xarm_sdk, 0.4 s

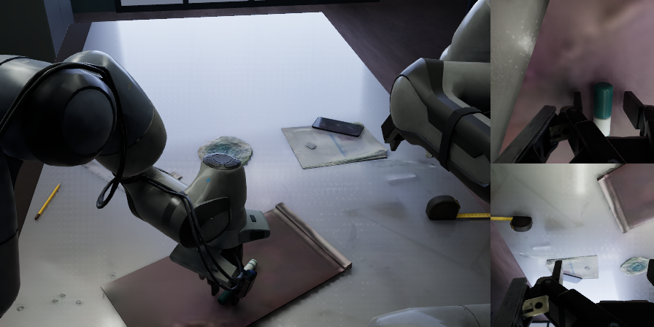R 355 -350 412, 50 -2 -86, 1 100 -1, 87. L 392 -13 29, -2 1 -100, 60 80 0, 49. Camera -363 13 880, 82 -8 -56, -9 -100 0
right.set_servo_cartesian([354.9, -350.0, 412.0, -179.2, 30.2, 179.8])
right.set_gripper_position(845)
left.set_servo_cartesian([391.6, -13.1, 29.1, -179.7, -1.0, 143.4])
left.set_gripper_position(469)

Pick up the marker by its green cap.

left.set_servo_cartesian([391.2, -11.5, 28.4, -179.8, -0.1, 143.4])
left.set_gripper_position(468)
